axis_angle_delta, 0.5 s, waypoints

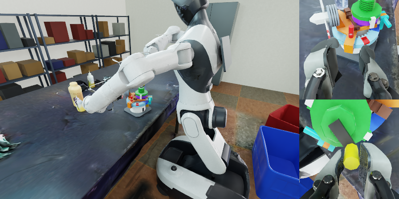R 353 57 234, 12 23 -97, 87 -49 -1, 19. L 355 339 254, 22 -95 -20, -97 -23 0, 25. Camera -279 985 684, 46 -75 -47, -85 -53 0

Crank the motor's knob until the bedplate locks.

right position: 3.6 2.4 0.0; rotation: -0.44 -0.44 -0.78 0.3; gripper: 1.6
left position: 0.0 0.0 0.0; rotation: 0.83 -0.55 0.03 0.1; gripper: 2.5
